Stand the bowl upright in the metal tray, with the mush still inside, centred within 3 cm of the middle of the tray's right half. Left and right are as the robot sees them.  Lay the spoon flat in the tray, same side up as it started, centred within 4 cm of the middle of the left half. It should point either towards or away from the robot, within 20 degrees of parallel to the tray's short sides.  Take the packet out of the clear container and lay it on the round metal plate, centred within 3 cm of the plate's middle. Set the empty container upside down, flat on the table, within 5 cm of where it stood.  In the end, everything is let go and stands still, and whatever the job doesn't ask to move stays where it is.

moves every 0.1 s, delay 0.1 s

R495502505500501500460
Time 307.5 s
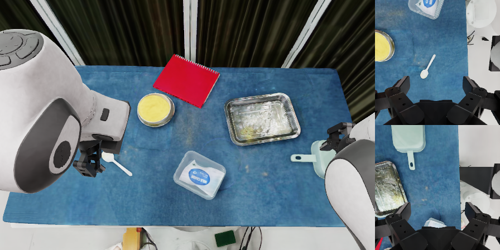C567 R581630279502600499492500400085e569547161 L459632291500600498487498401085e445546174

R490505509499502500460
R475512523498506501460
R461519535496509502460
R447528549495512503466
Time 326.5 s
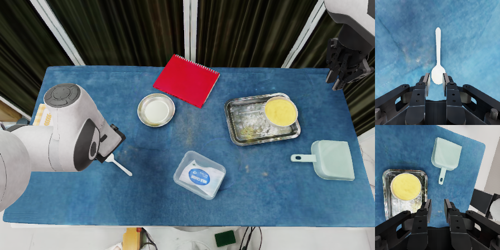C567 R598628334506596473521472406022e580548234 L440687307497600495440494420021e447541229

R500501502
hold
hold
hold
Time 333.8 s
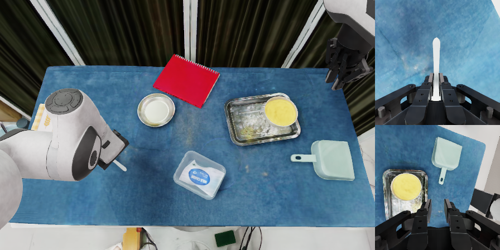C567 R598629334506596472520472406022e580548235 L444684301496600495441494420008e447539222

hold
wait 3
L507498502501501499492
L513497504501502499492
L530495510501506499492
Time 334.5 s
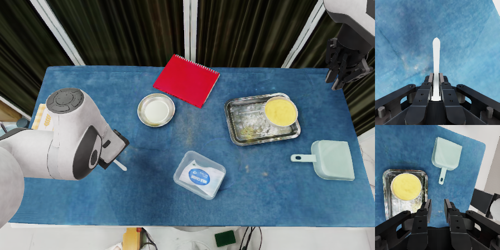C567 R598629334506596472520472406022e580548235 L444684302496600495440494420008e447539222

L546494515501509499492
L563494520500511499492
L573496523500512498492
L578499525499513498492
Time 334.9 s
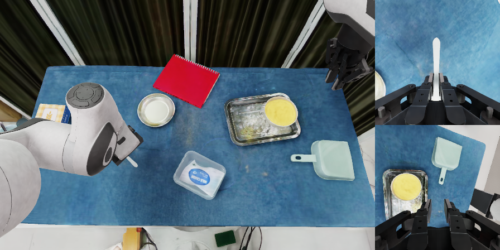C567 R598629334506596472520472406022e580548235 L459681307495600498431495427008e450540224

L578502525499513497492
L576504526498513498492
L575505526498513497492
L575504527498513497492
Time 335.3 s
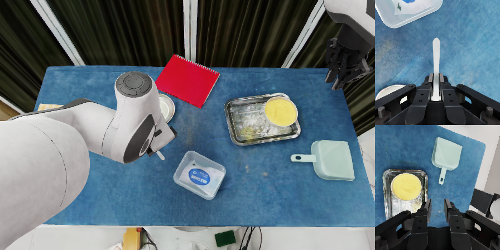C567 R598629334506596472520472406022e580548235 L479681313495600499422496438008e455541230

L576504527498513497492
L576503527498513497492
L577502527498513497492
L577502528498513497492
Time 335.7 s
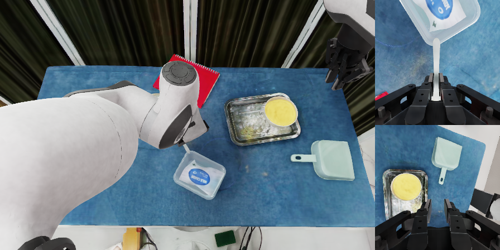C567 R598629334506596472520472406022e580548235 L504682321496600500413496451008e463546240

L576502528498514498492
L575501529499515498492
L575501530499516498492
L574501531499516498492
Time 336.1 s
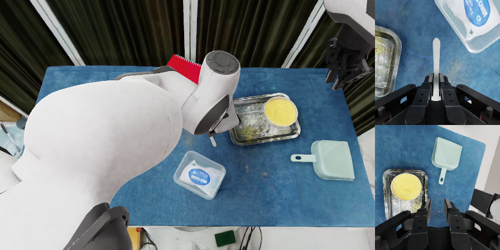C567 R598629334506596472520472406022e580548235 L524682327497600500408497461008e471552247

L573501532499517499492
L568506531499516499492
L565511530499516499492
L551522526499513498492
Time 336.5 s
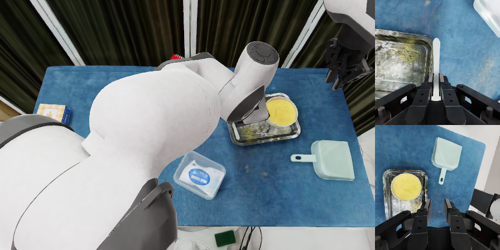C567 R598629334506596472520472406022e580548235 L547683335497600500403498475008e480562256

L539531522499511498492
L523538516499508498492
L512541511500506499492
L507535509500505498492
